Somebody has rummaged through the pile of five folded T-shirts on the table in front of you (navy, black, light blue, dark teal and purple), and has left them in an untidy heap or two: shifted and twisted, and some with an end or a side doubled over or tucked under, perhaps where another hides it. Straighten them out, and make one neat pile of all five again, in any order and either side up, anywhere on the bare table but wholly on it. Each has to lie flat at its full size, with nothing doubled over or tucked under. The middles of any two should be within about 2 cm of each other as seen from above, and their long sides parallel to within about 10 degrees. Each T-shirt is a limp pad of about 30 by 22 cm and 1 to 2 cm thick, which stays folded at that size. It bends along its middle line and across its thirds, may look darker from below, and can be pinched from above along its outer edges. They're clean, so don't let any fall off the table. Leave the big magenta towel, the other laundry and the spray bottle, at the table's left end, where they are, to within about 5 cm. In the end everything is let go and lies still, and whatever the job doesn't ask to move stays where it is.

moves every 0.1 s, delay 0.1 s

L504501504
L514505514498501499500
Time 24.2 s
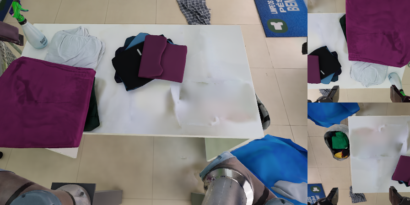C566 R596590320501589545400499504088 L413586327502589546400500505088

L530511531495502498500
L550521550492503497500
L572532567489504497500
L594548581486505496500
L579541565488504497500
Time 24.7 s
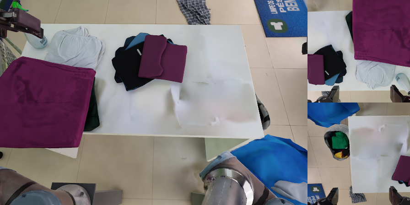C566 R596590320501589545400499504088 L424591337505591541400502507088

L593555569486505497500
L606571570484505497500
L587560555487504498500
L603577557486504498500
L576560540489503499500
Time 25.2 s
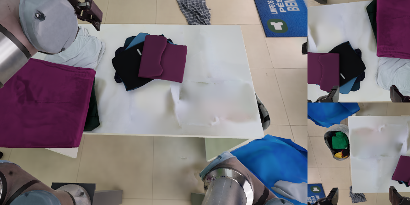C566 R596590320501589545400499504088 L452608358509596526401506512088

L592578541487503500500
L603595538486504500500
L585580529488503500500
L592593525487503501500
L591599518487503501500
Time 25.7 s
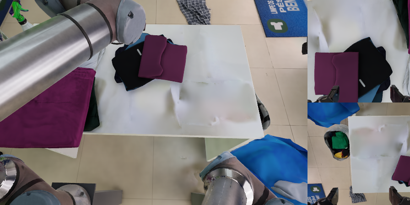C566 R596590320501589545400499504088 L479631370510599513401508514088

L571579512490502501500
L569581507490502501500
L559573503492502501500
L548561501493501501500
L534543500495501501500
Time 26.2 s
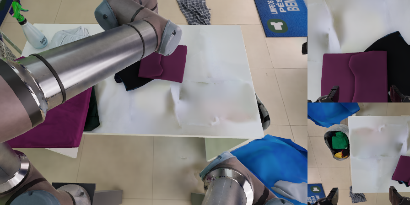C566 R596590320501589545400499504088 L501656373509600502402509516088

L521527500497500501500
L511514500
L506507500
L503503500
L502502500
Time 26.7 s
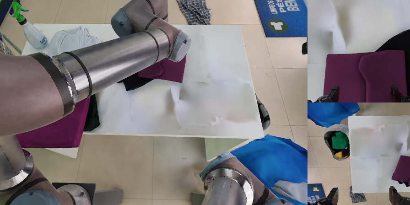C566 R596590320501589545400499504088 L507664373508600498402508516088

hold
hold
hold
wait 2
L500500501500500500460
L500501501500500500460
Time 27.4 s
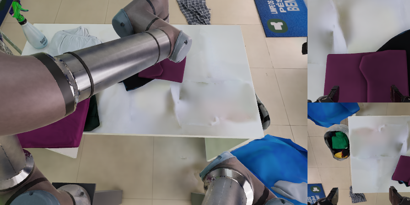C566 R596590320501589545400499504088 L508665373508600498402508516088

L500502502500500500460
L501503502
L501503501500500500460
L500503501500499500474
L500503501500499500484
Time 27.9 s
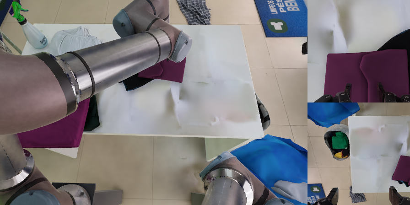C566 R596590320501589545400499504088 L508665373508600498402508516047

L500504500500499500484
L499504500
L499504500
L499505499
L499505499
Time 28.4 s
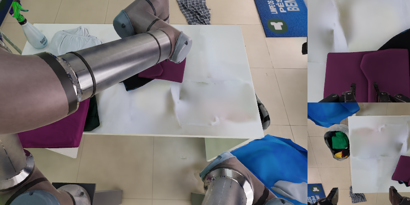C566 R596590320501589545400499504088 L508666374508600499401509515032

L499505499
L499505499
L499505499
L499505499
L499505500
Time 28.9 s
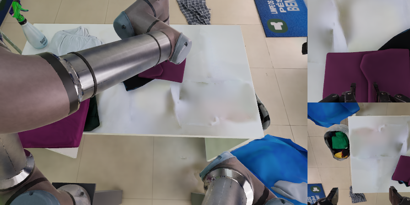C566 R596590320501589545400499504088 L508667374508600499401509515032

L499505500
L499505500
L499505499
L499505499
L499505499
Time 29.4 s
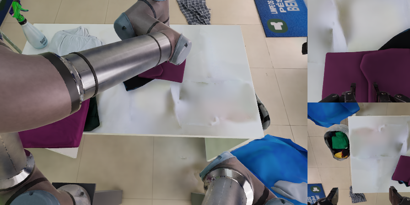C566 R596590320501589545400499504088 L509668374508600499401509515032

L499505499
L499505499
L499505499
L499505499
L499505499
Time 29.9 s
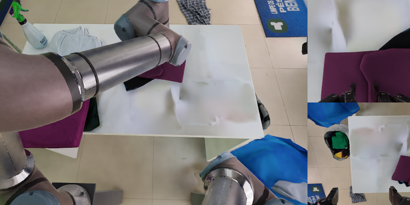C566 R596590320501589545400499504088 L508669374508600499401509515032

L499505499
L499505499
L499505499
L499505499
L499505499
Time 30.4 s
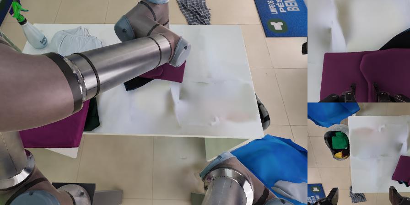C566 R596590320501589545400499504088 L508670374508600499401509515032

L499505499
L499505499
L499505499
L499506499
L499505499
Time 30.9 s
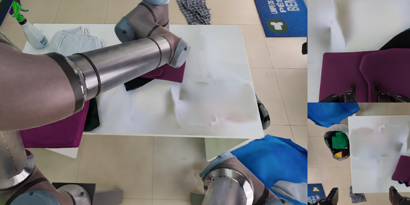C566 R596590320501589545400499504088 L508671374509600499401509515032

L499506499
L499506499
L500500500
L500500500
hold
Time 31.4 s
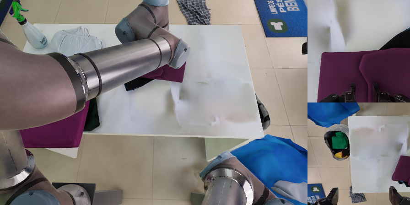C566 R596590320501589545400499504088 L509672374509600499401509515032

hold
L500499500500500500468
L500499500500500500468
L500499500500500500468
hold
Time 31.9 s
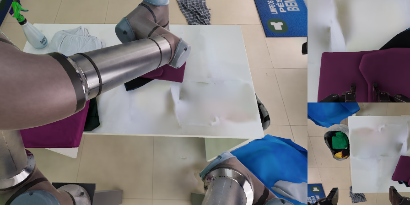C566 R596590320501589545400499504088 L509672374508600499401509515024

L500499500500500500484
L500500500500500500491
L500500500500500500491
L500500500500500500491
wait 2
L494476501499500492491
L488453501498500484491
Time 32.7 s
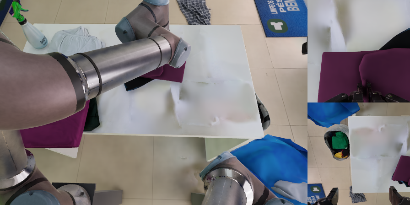C566 R596590320501589545400499504088 L509672374508600498401509515009

L472437504497500477491
L457430505496500472491
L456443506497500476491
L459459505498500480491
L466473504499500485491
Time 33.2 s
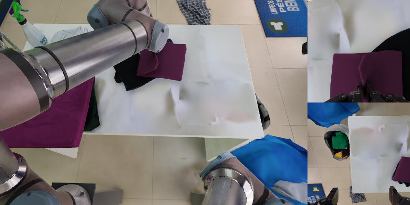C566 R596590320501589545400499504088 L500656375529595495406530514009

L471483504499500488491
L474489503499500490491
L475491503499500491491
L475493503499500492491
L476493503499500492491
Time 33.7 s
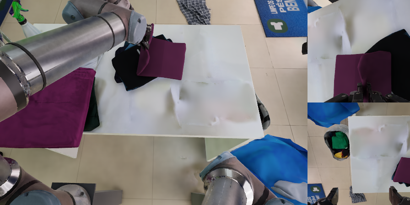C566 R596590320501589545400499504088 L492650376541591494410542513009

L481495502499500494491
L483497502499500494491
L484499502500500494491
L484501502500500494491
L484502502500500495491
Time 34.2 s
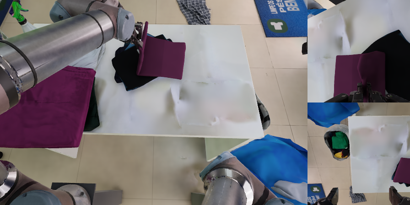C566 R596590320501589545400499504088 L486649377548588493413548513009

L485503502499500495491
L486503502499500496491
L487504502499500496491
L488504501499500496491
L489504501499500496491
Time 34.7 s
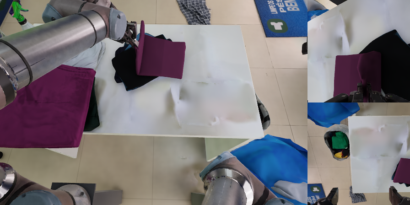C566 R596590320501589545400499504088 L482649378552585493416552513009

L490504501499501497491
L491504501500501497491
L492504500
L493503500500500498491
L493503500
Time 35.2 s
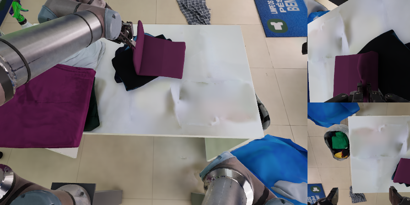C566 R596590320501589545400499504088 L479650378555583492418555513009

L494503500499500498491
L494503500
L495503500
L495503500
L496502501500500498491
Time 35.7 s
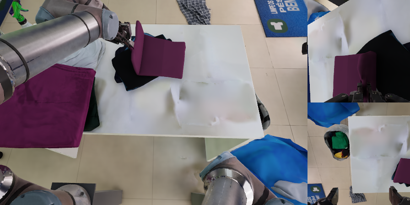C566 R596590320501589545400499504088 L477650378556582492418557513009

L496502501
L496502501
L496502500
L495503500499500498491
L495503500
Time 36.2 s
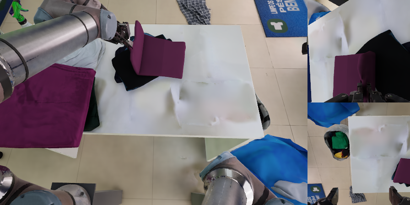C566 R596590320501589545400499504088 L476650379557582492419558513009

L495503500
L496502500
L498502500
hold
hold
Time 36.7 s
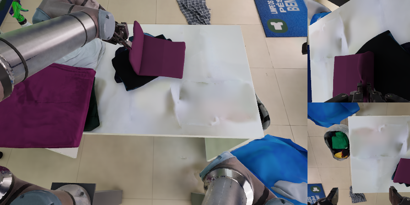C566 R596590320501589545400499504088 L475651379558581491420559512009

hold
R500501503
R501503511499500502500
R501507524497500504500
R500513540495500506500
R497521558492499508500
R491532576490499510500
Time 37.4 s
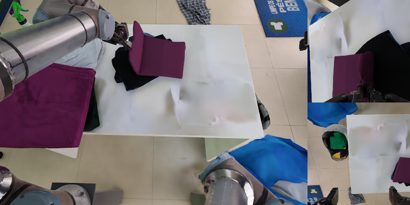C566 R596591325498590544400496504088 L475651379558581491420559512009

R481546592487499511500
R468562605485499511500
R470553584488499508500
R456566590487500507500
R441580592486500506500
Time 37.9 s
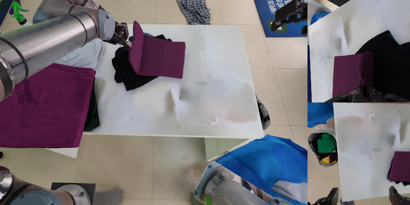C566 R591604351488594532401486504088 L475651379558581491420559512009

R449567573489500504500
R433583577487500503500
R419597575486499502500
R432580558489499501500
R419593556488499500500
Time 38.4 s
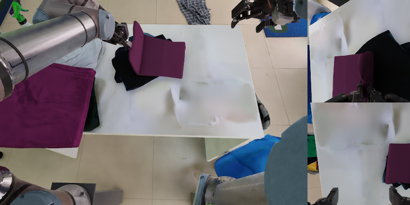C566 R574627375483597519402482506088 L475651379558581491420559512009

R411600549488500499500
R428581537490500499500
R422586531490500499500
R425584524491500498500
R429579518492500498500
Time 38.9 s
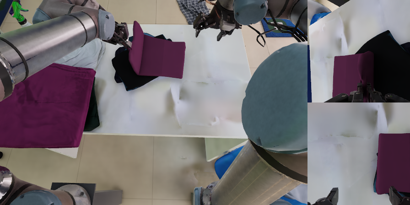C566 R551654389483598508402483507088 L475651379558581491420559512009

R442564512494500498500
R460544507496500499500
R476527504
R487514502
R494507501
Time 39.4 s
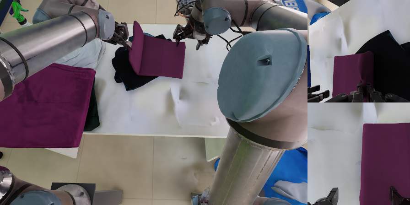C566 R535671393485599502402485508088 L475651379558581491420559512009

R497503501
R499502501
hold
hold
hold
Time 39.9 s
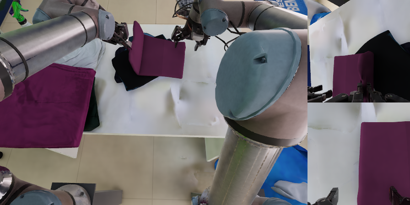C566 R534672393485599501402485508088 L475651379558581491420559512009

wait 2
R500500499500500500460
R500500498500501499460
R500501497500501499460
R500501496
R499502495500502500460
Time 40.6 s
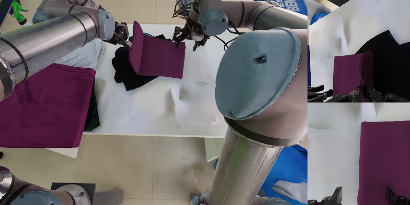C566 R534673393485599501402485509069 L475651379558581491420559512009

R499501495500502500471
R499501496500502500484
R499501496500502500484
R499501497500502500493
R499502498500503499500
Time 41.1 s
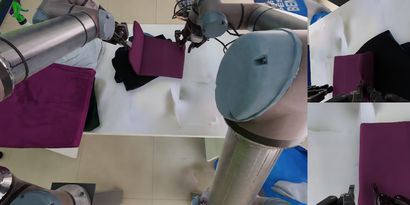C566 R534673392485599502402485511033 L475651379558581491420559512009

R500502499500503499500
R500502499500503499500
R500503499
R500504499
R500504499
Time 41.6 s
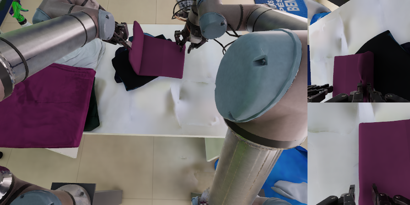C566 R534674392486599502402486513032 L475651379558581491420559512009

R500504499
R500505498
R499505498
R499505498
R499505499
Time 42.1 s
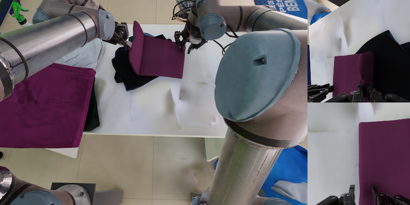C566 R534675392486599502402486514032 L475651379558581491420559512009

R500504499
R500504499
R500504499
R500504499
R500504499
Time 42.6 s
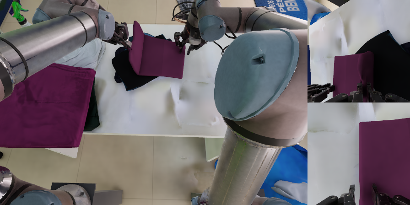C566 R534676391486599502402486514032 L475651379558581491420559512009

R500504499
R500505499
R500504499
R500504499
R500504499
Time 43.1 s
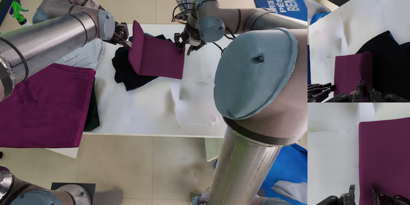C566 R534677391486599502402486514032 L475651379558581491420559512009

R500505499
R500500500
R500500500
hold
hold
R500499500500500500469
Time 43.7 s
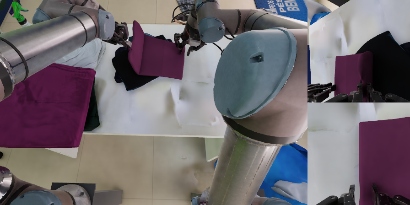C566 R534678391486599502402486514032 L475651379558581491420559512009

R500499500500500500469
R500499500500500500469
hold
R500499500500500500481
R500499500500500500491
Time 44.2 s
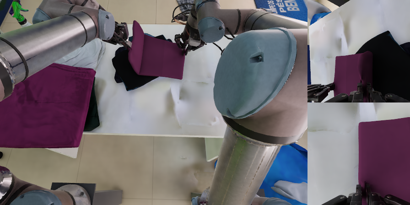C566 R534678391486599502402486514010 L475651379558581491420559512009

R500499500500500500491
R500499500500500500491
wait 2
R502493500 L500499500
R504488499
R506483498 L499498500
R508480497 L499498500
R509478497501501500491 L499497500
R509477496 L500497500
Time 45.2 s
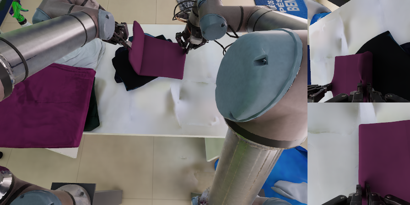C566 R535674391486599502402486514010 L475651379558581491420559512009

R509478497 L500497500
R509478496 L500497500
R510479495 L500497500
R510479495500501500491 L500497500
R511479495 L500497501
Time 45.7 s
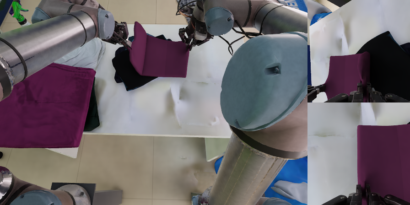C566 R538667390486599503402486515010 L475650378558581491420559512009

R511478495 L500497501
R511478495 L500497501
R511478495500501500491 L500497501
R509482496 L500497501
R510482496 L500497500
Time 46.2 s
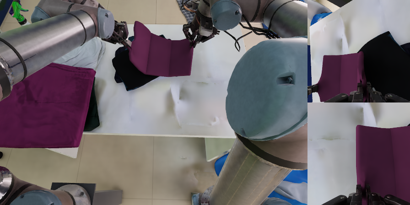C566 R541661388486599503402486515010 L475649378558581491420559512009

R510482496 L500497500
R511481495 L500498500
R512480495500501500491 L500498500
R512480495
R513479495 L500498500
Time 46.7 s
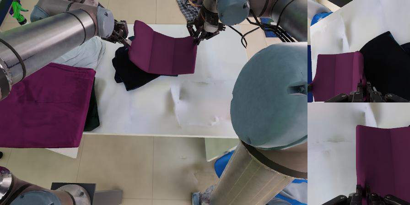C566 R544655387487599503402486516010 L475649379558581491420559512009

R513479495
R511481495
R518477486 L509489488
R524472477500499500491 L519480475500498500491
R531467469 L528472463
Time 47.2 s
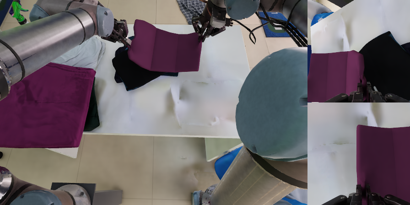C566 R548649385487599503402486516010 L475647378558581491420559512009

R535464462499498500491 L534467455500497500491
R538462459499497500491 L537464451500497500491
R539461458499497500491 L539463450500496500491
R539461457500497500491 L540462449500496500491
R539461457500497500491 L540462449500496500491
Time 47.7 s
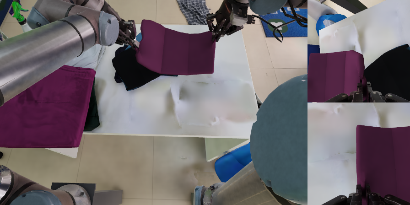C566 R558637375486599503402486514010 L485637365559581493420559510009

R530471466 L530471460
R521481477 L520481473
R512490486 L511490484
R506496493 L505496492
R503499496 L502500496
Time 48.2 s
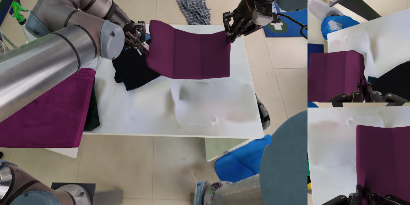C566 R566629366486599503402486512010 L494628355559580495420559508009

R502500498 L501501498
L500502499
hold
hold
hold
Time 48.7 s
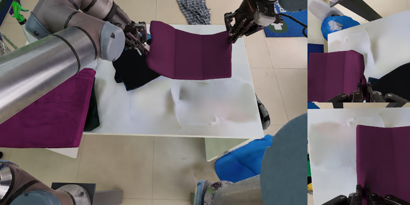C566 R567629365486599502402486512010 L494628354559581495420559508009

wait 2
R502504497 L503504497
R506508494 L507507493
R509511492 L510511490
R512512490500499500491 L513512487
R513513489 L514513486
R513513488 L514513485500499500491
R513513488 L514513485
